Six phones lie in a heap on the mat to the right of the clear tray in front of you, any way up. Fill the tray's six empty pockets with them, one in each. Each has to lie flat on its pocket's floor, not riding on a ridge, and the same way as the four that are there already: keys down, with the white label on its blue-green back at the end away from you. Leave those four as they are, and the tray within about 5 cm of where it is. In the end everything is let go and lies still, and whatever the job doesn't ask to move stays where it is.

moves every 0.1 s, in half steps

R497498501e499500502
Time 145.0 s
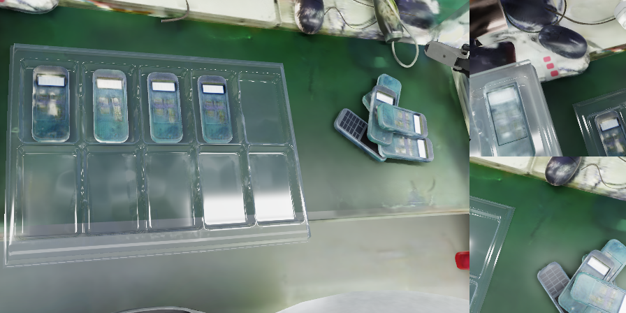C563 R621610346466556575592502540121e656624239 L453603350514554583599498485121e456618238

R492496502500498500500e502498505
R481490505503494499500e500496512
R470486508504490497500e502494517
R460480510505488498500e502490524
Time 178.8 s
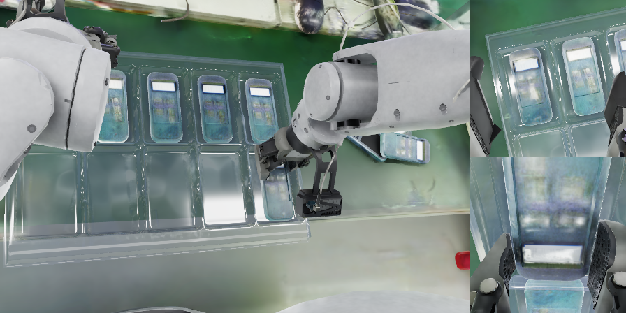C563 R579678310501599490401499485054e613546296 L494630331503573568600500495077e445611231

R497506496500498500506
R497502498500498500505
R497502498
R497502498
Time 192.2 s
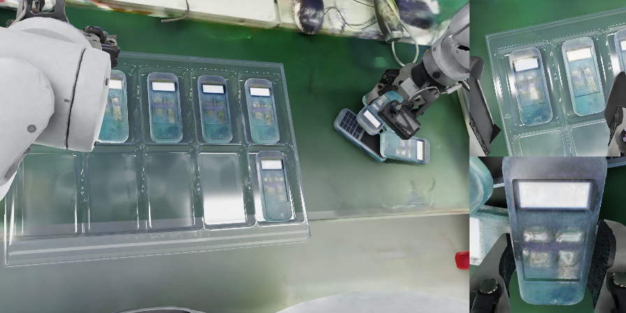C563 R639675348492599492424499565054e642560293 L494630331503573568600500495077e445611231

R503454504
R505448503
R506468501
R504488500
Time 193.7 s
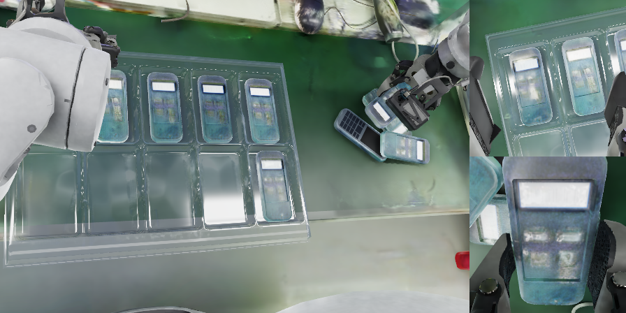C563 R638667347493599493435500576054e645552290 L494630331503573568600500495077e445611231

R463482484501536503490
R455486477501536503490
R451486477501538503490
R447486472501538503490e492464493
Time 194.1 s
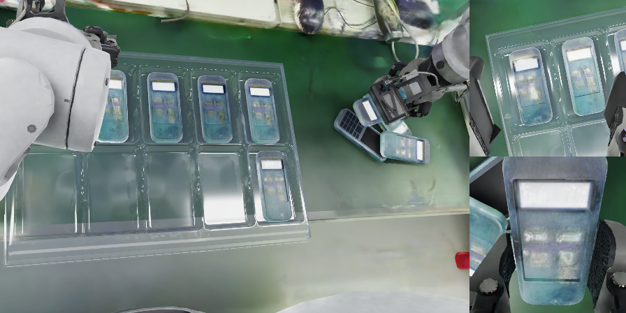C563 R630664342490599496459499591054e649548287 L494630331503573568600500495077e445611231

R445488471501536503490e480458498
R449490469499534497490
R444490469500534500490
R439492466500534500490
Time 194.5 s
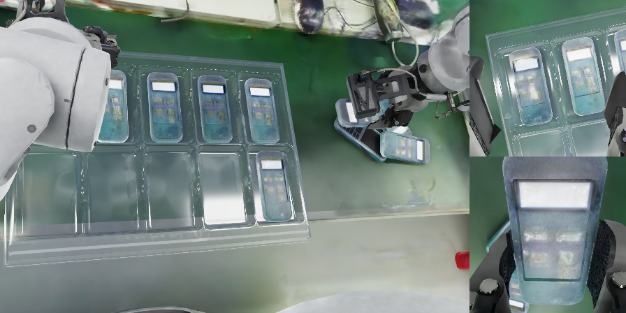C563 R620663336489599500485499599054e646541286 L494630331503573568600500495077e445611231

R439494466500536500490
R438496463500534500490
R437498462500534500490
R434498463498532499490
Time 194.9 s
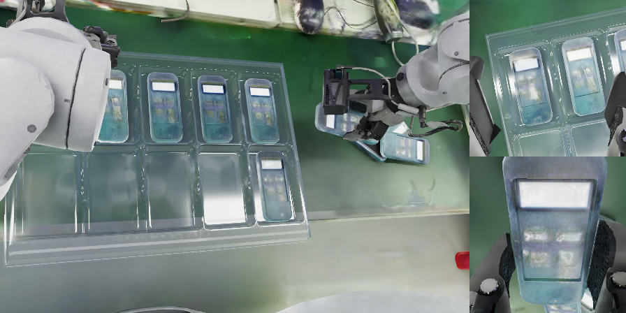C563 R608662329489599502513499599054e642537286 L494630331503573568600500495077e445611231

R434498463498532499490
R433500464500532500490
R434500463500532500490
R435502461500532500490
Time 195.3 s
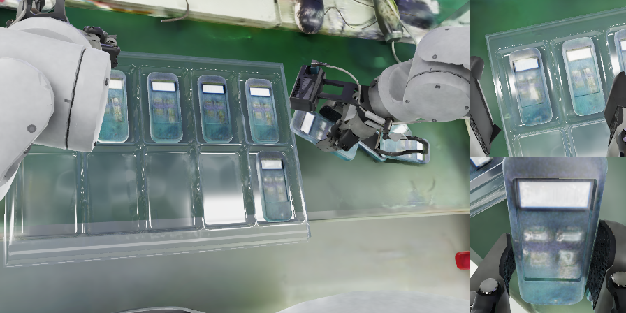C563 R596662323491599506538498593053e638536287 L494630331503573568600500495077e445611231

R434506458500532500490
R434508458497532501490
R434508458497532501490
R436510459499534502490
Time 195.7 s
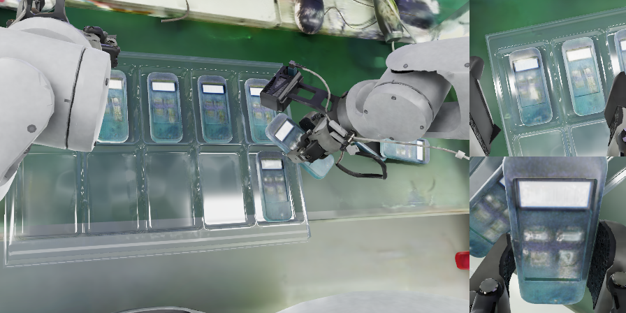C563 R584663316492599508560498580053e634538290 L494630331503573568600500495077e445611231

R434510458499534502490
R436512459497534501490
R436512459497534501490
R439514461499534502490
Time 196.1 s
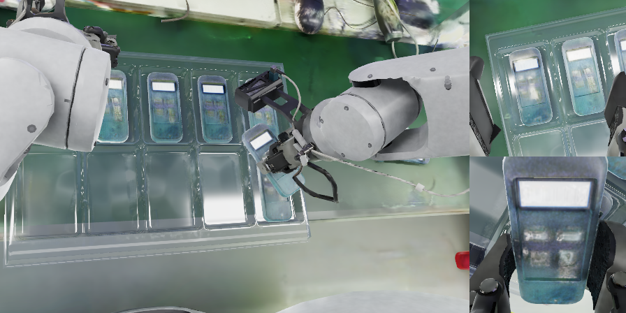C563 R573665309495599510580499561053e629544293 L494630331503573568600500495077e445611231

R443516463499536502490
R447518463497536501490
R451518465497536501490
R455518470499536502490
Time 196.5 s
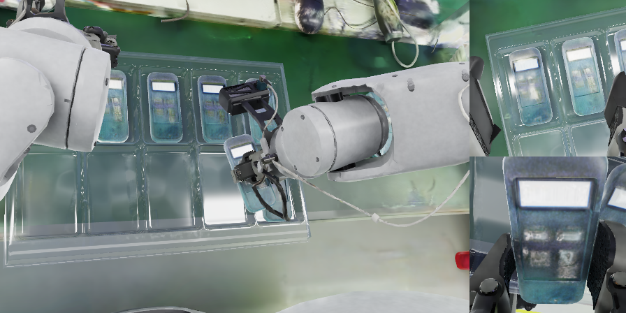C563 R564668303497599511593498537053e626553296 L494630331503573568600500495077e445611231

R458518472499536502490e468538512
R467524477497534501490e463526509
R476528486500528500490
R488536489498514499490
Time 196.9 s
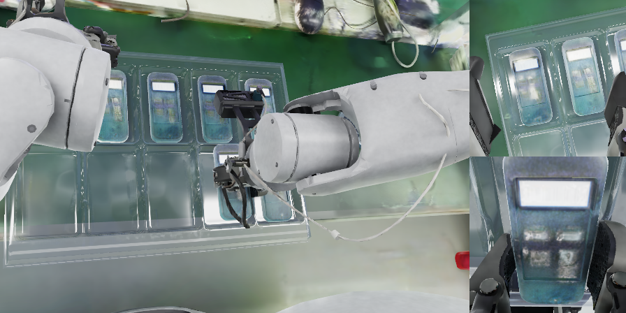C563 R559673300499599511599499515053e621560298 L494630331503573568600500495077e445611231

R494540490e466506504
R497532496e458486502
R502520501
R500510500501500498514
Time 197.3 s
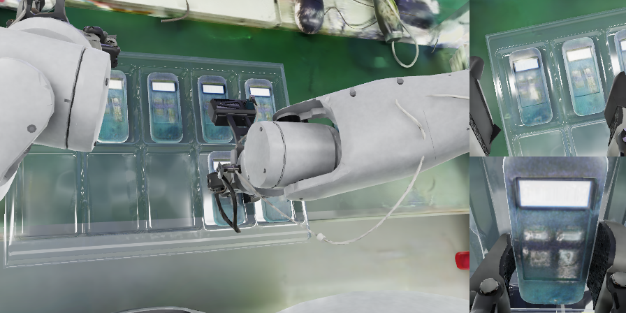C563 R559678300499599510599499514054e616561298 L494630331503573568600500495077e445611231

R498504499500500500507e488494500
R497502496500500500505e488492500
hold
hold
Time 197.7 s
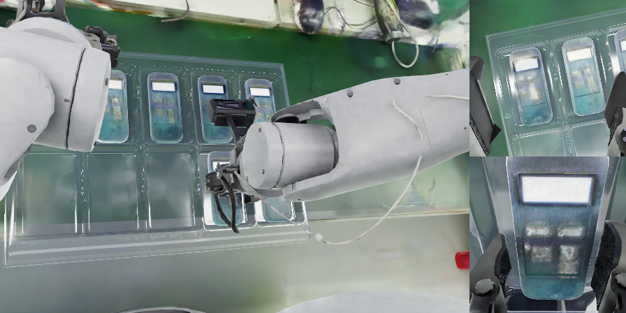C563 R558679300499599511599499514060e615560298 L494630331503573568600500495077e445611231

hold
R499486497
R501470498
R499456502e487440490
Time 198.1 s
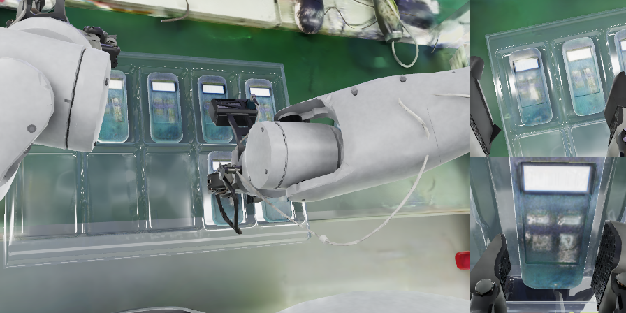C563 R558675299499600510599499514060e615557298 L494630331503573568600500495077e445611231

R498448503e480428486
R501466507
R500488504
hold
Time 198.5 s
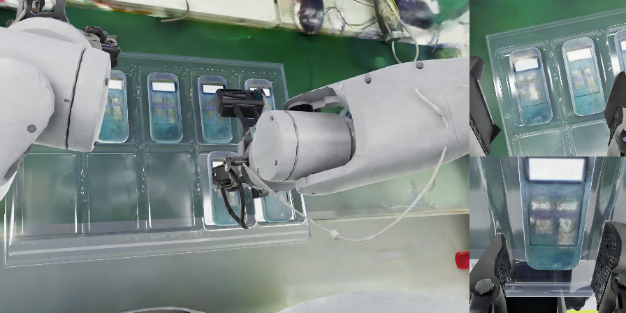C563 R558670299499599511599499514060e614549296 L494630331503573568600500495077e445611231

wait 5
R519488506503514499500
R537474512508528498500
R553470521510534499508e526458487
R559472522509532500508e521450482
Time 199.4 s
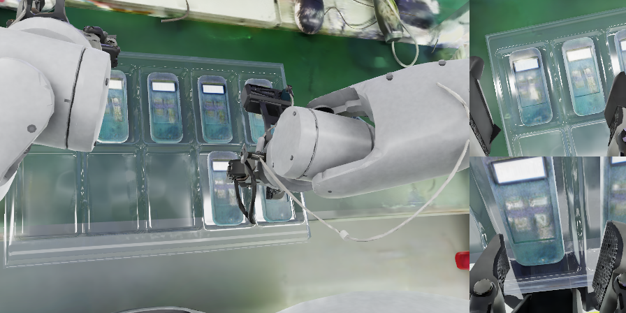C563 R565666301502599514600498495064e618545295 L494630331503573568600500495077e445611231

R571474529511530497509
R569478525509528496500
R568482522508526498505
R567484524507526499500
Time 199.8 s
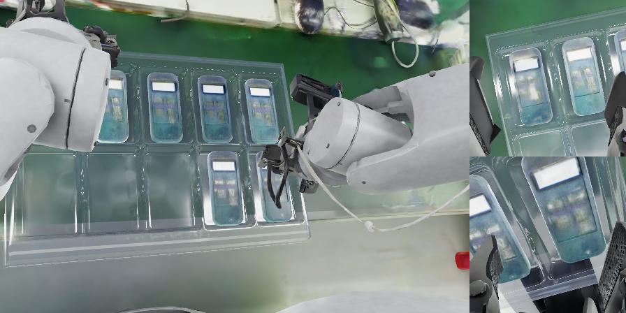C563 R579662305508598520597497476072e625539292 L494630331503573568600500495077e445611231

R570484523507526499500e539472480
R571486524507524499500e534474480
R573486525506522497500
R571488524505524498500
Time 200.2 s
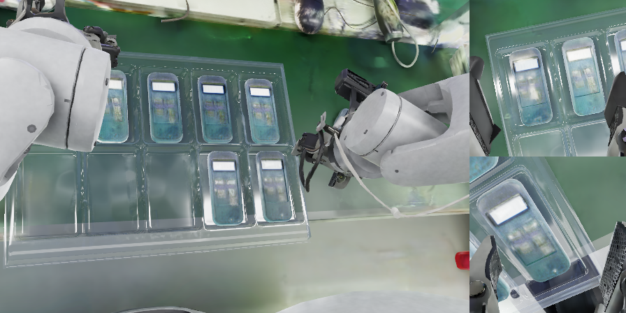C563 R593660310512597522592497461073e632535289 L494630331503573568600500495077e445611231

R570490523507524499500
R571492521507522499500
R571492521505522498500
R570492523505522498500
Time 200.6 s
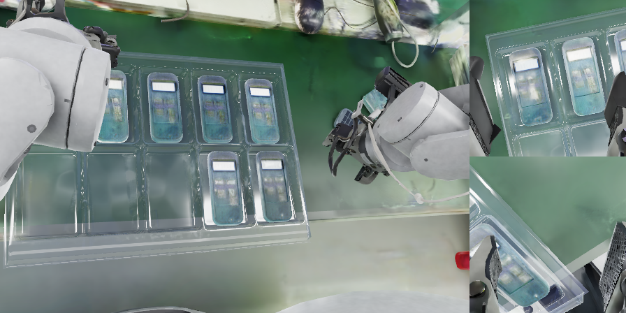C563 R606658314517596524585498448073e640533285 L494630331503573568600500495077e445611231

R570492523506522497500
R570494523505524496500
R570496523505524496500
R571496524505522496500
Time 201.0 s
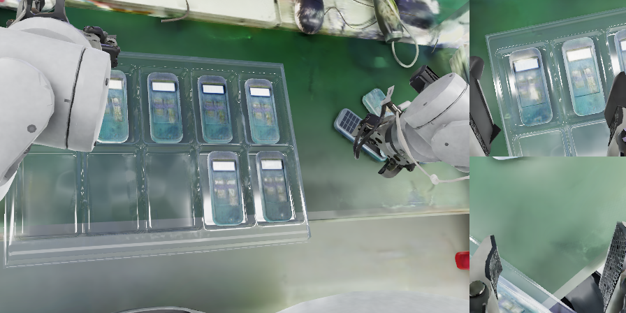C563 R620657318523594524576498435073e646533281 L494630331503573568600500495077e445611231

R572498522505524496500
R572498522503524495500
R572500522503524495500
R572500522506526494500
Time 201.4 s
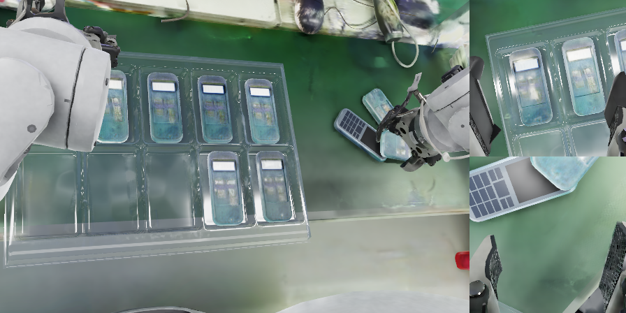C563 R633657322530593522564497423073e650533279 L494630331503573568600500495077e445611231

R571504521506528494500
R568506522506528494500
R543506513502516497500
R539508508502516497500
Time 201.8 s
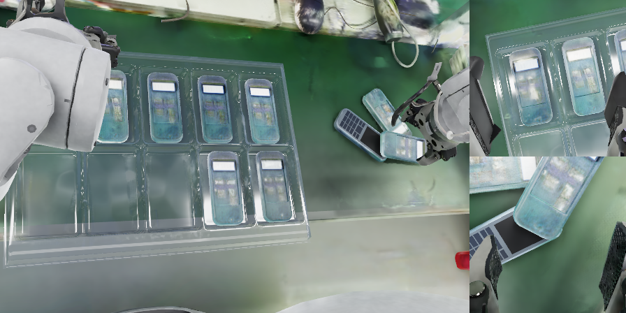C563 R644658326536591520552498414073e652535279 L494630331503573568600500495077e445611231

R539508508502518497500
R541508509503520495500
R530508508502514497500
R522510506502512497500
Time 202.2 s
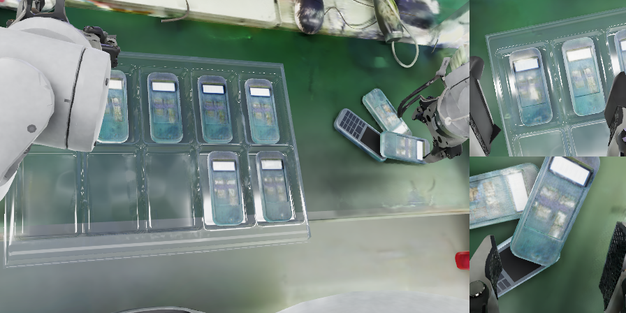C563 R651659327541590517541498409073e652537280 L494630331503573568600500495077e445611231

R520510505502514497500
R517510503501512498500
R513506505501508498500
R510506506502508497500
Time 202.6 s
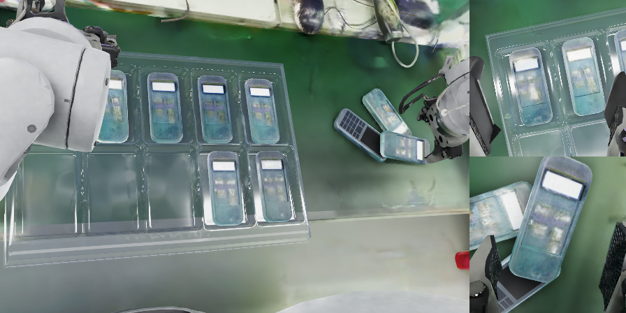C563 R654660328544589514534498406073e652539281 L494630331503573568600500495077e445611231

R510506506502508497500
R509508505501508498500
R507506504503506499500
R503502502
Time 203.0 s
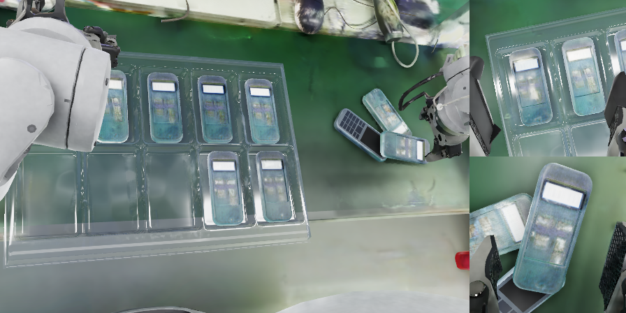C563 R656661329545588513529499404073e651540282 L494630331503573568600500495077e445611231

hold
hold
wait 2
R498512499501508514500
R497524498505514528500
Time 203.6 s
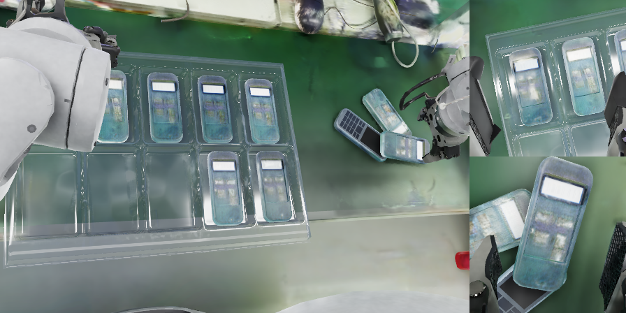C563 R655663328540591513527502404073e654541281 L494630331503573568600500495077e445611231

R501526498506518533500
R503526495505518535500
R502526497505518535500
R502528497506518533500
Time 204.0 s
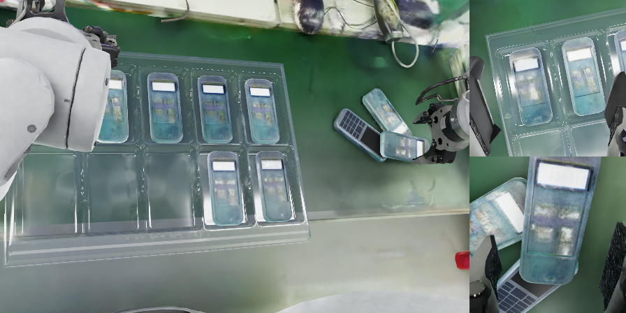C563 R654668328518598513514511402073e663545274 L494630331503573568600500495077e445611231

R501528498506518533500
R502528497504518534500
R503530499502514524500
R504534500501510514500
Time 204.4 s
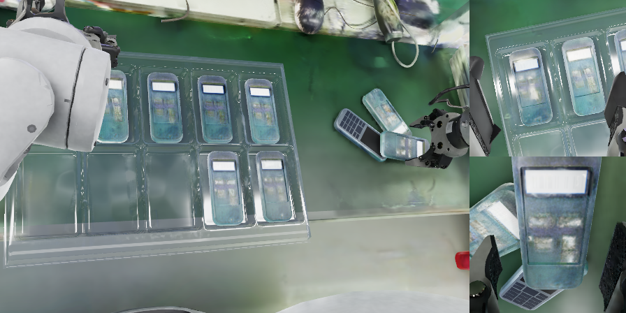C563 R653674328500599515501515401073e669550269 L494630331503573568600500495077e445611231

R499528502501504507500
R499522502
R497512501500500500460
R497504501500498500460
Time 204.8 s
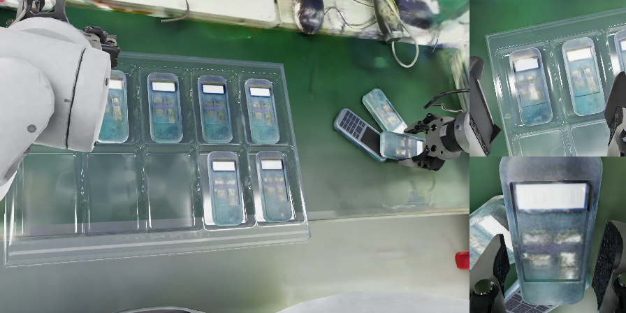C563 R653677328498599515499515401058e669553270 L494630331503573568600500495077e445611231

R499500502500498500460
R499500502500500500460
R499500502500500500460
R499500502500500500460
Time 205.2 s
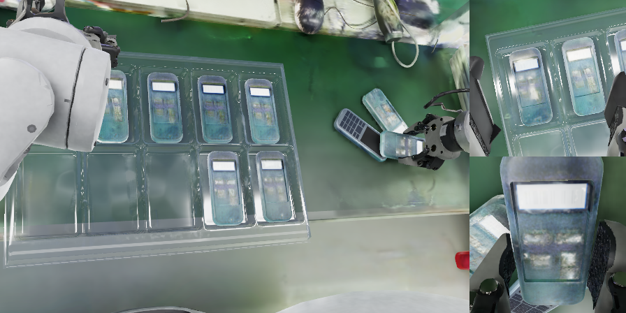C563 R653677328498599516499516401054e669553270 L494630331503573568600500495077e445611231

R500486500
R500470500
R499456502
R502450501
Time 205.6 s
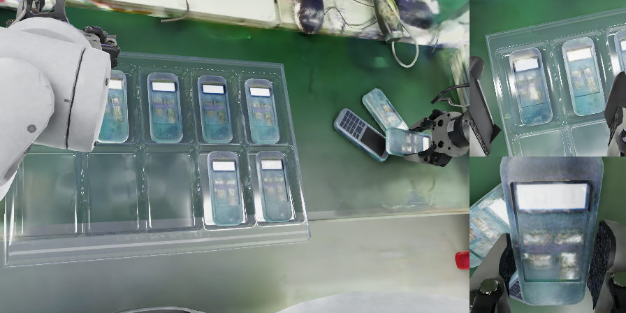C563 R653671328498599515500515401054e670550268 L494630331503573568600500495077e445611231

R499468502
R501488503
hold
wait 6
R481490494499484497490
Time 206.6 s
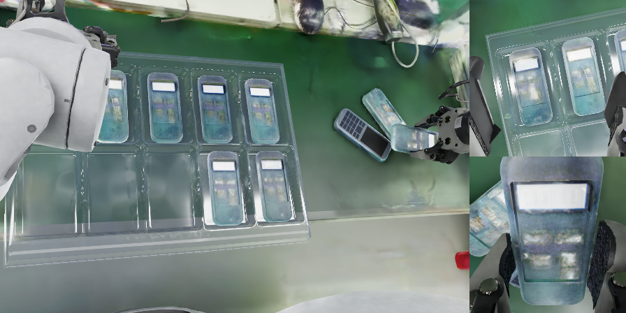C563 R652668328498599515501515401054e671548266 L494630331503573568600500495077e445611231

R463482488497470496490
R441478487497462496490
R434480486500462496490
R428484485499466497490
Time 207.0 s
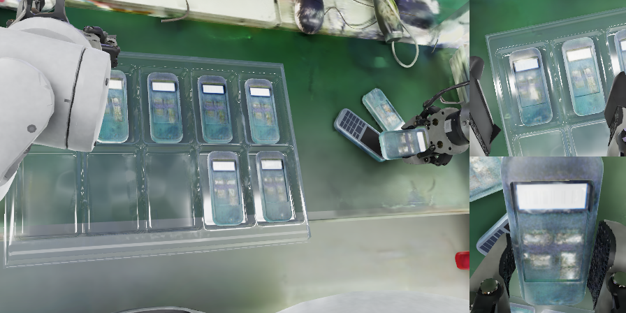C563 R642665325497599513525514404054e669545268 L494630331503573568600500495077e445611231

R426486484499468497490
R426488484497470496490
R428492480497472496490
R429494483499472497490
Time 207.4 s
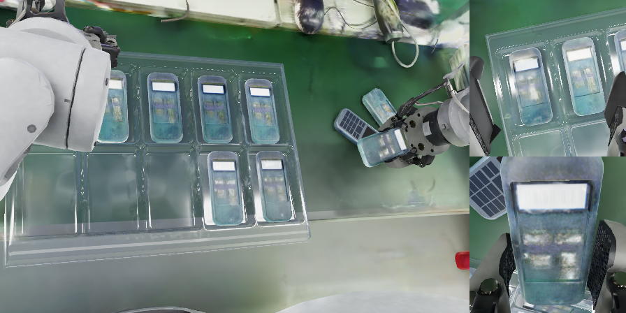C563 R628663321497599511543512411054e664542272 L494630331503573568600500495077e445611231

R427496482499472497490
R426498481499474497490
R426498481499476497490
R427498479497476496490
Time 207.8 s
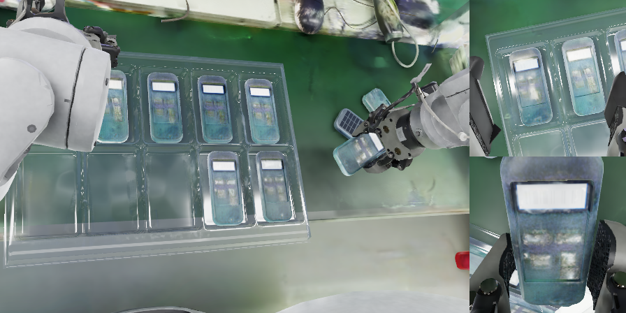C563 R615662318497599510558510419054e657540277 L494630331503573568600500495077e445611231

R426498481497476496490
R426500481499476497490
R427502479499476497490
R428504478499476497490
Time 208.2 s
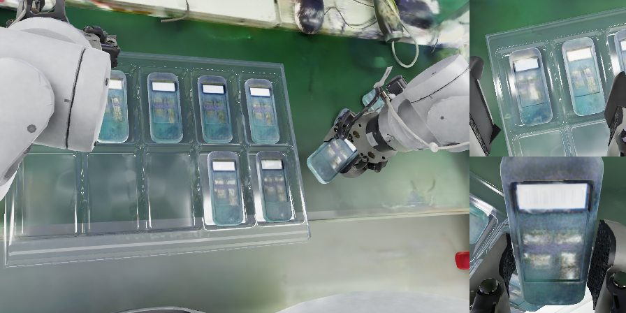C563 R601662314497600509570508429054e649539283 L494630331503573568600500495077e445611231

R425502478499476497490
R425504478499476497490
R425504478499476497490
R428506478499476497490
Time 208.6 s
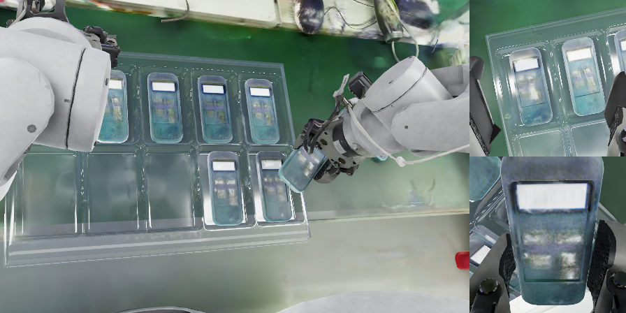C563 R588663310498600508580507440054e638539289 L494630331503573568600500495077e445611231

R427504479501476498490
R427506479502476497490
R425506478502476497490
R425508478501476498490
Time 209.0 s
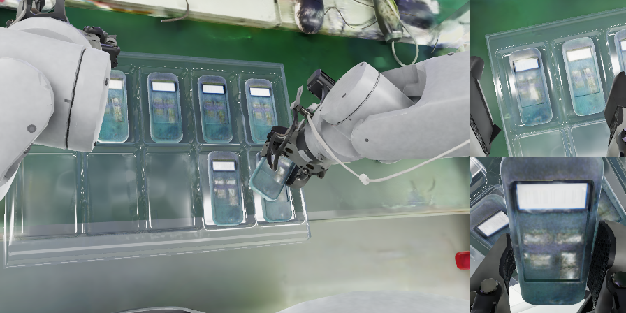C563 R574663307498600509588506453054e627540292 L494630331503573568600500495077e445611231

R425508478499476497490
R428510478499474497490
R423510477501474498490
R426512477502472497490
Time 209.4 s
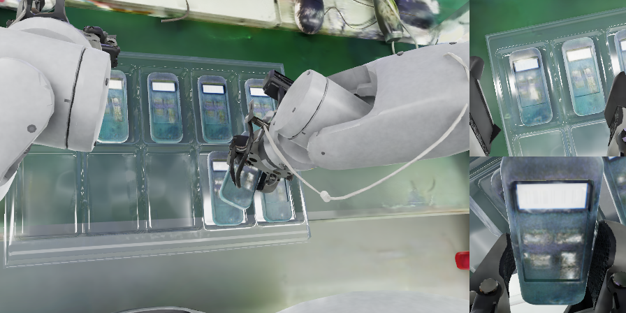C563 R561665304499600509595504468054e615543295 L494630331503573568600500495077e445611231

R426512477502472497490
R426514477501470498490
R424514476499468497490
R427518475500466496490e417510488
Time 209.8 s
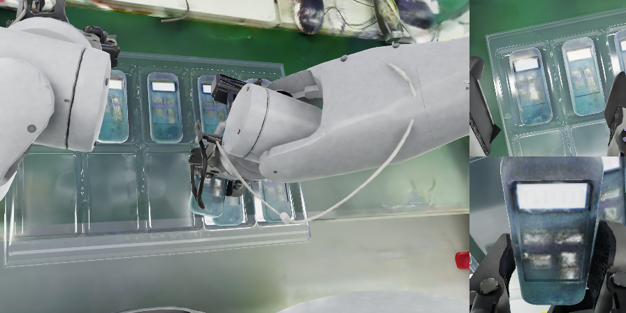C563 R547667300500600509599501488054e602546295 L494630331503573568600500495077e445611231

R426520477502464497490e415510484
R442528481502464497490
R453532485502466497490
R476540489500480496490
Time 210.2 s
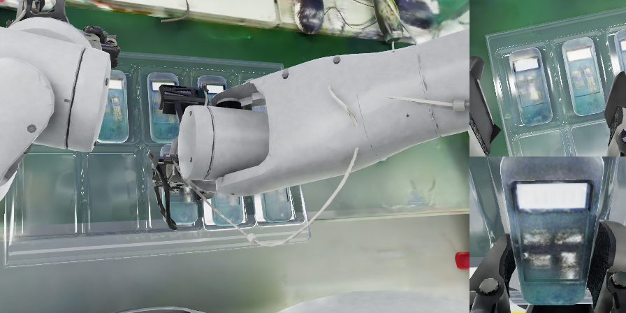C563 R536672298500599511599499511054e590550292 L494630331503573568600500495077e445611231

R491542492499494497490
R499534493
R498526495
R497514496502498501514
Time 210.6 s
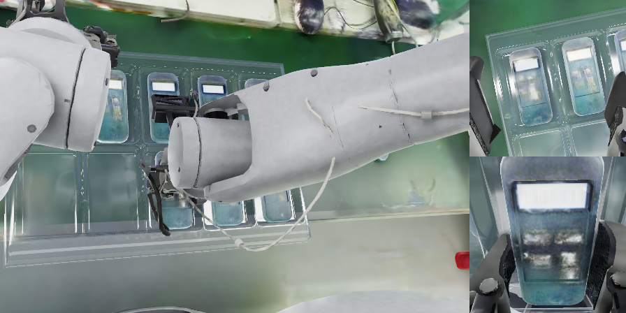C563 R536678297501599511599498512054e587554292 L494630331503573568600500495077e445611231

R497506496500498500507
R496502495499498502505
R496502495
R497502496
